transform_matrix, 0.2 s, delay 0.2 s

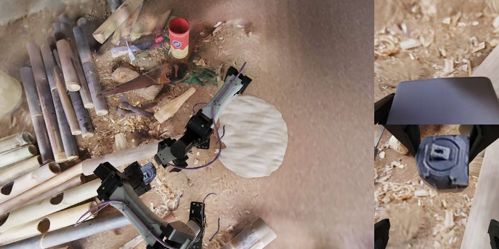R 164 -40 184, 56 49 -66, 67 -74 2, 90. L 256 33 141, -19 -18 -97, 60 -80 4, 77. Camera 68 -5 940, 3 -26 -96, -99 -11 0
right matrix: 0.484 0.670 0.562 0.164 0.454 -0.742 0.493 -0.040 0.748 0.017 -0.664 0.184; gripper: 0.090
left matrix: 0.775 0.604 -0.186 0.256 0.577 -0.796 -0.184 0.033 -0.260 0.035 -0.965 0.141; gripper: 0.077

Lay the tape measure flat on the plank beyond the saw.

right matrix: 0.466 0.642 0.609 0.169 0.394 -0.767 0.507 -0.034 0.792 0.004 -0.610 0.192
left matrix: 0.741 0.638 -0.211 0.258 0.614 -0.770 -0.174 0.039 -0.273 -0.001 -0.962 0.144; gripper: 0.036
